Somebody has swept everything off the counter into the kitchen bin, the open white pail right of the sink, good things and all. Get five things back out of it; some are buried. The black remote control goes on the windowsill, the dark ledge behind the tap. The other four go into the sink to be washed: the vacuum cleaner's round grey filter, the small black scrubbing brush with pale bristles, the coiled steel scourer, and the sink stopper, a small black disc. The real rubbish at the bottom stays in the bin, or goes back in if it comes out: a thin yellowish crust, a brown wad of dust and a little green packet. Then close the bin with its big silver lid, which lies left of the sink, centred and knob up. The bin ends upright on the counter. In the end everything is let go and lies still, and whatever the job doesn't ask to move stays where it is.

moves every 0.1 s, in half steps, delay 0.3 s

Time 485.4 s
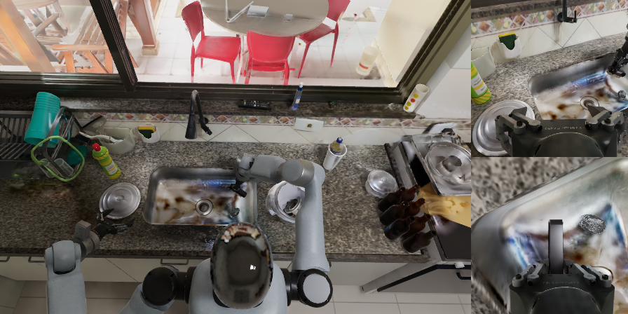C556 R505843432480597511456501410023e566707377 L393778372529556578592505462102e395746229

R494518503502500500490
R496520504
R494522499e508530501
R496518500e512530501
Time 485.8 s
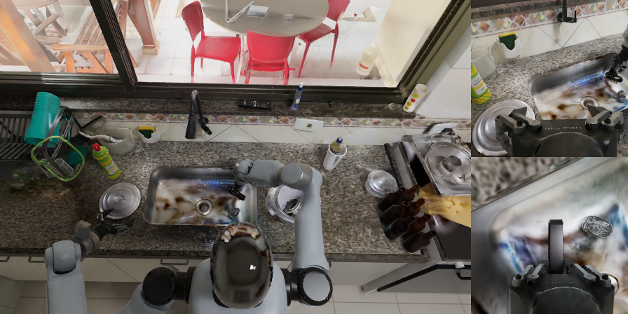C556 R503853432481597511456501410024e566718378 L393778372529556578592505462102e395746229

R496514500
R498512502
R498512502
R496512502
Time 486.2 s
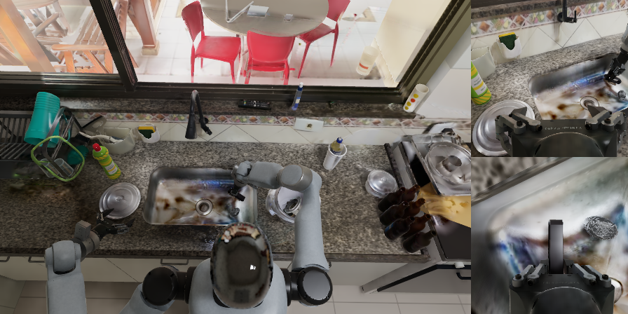C556 R503857432481597511456502410024e567722379 L393778372529556578592505462102e395746229

R496512500
R498506500
hold
hold
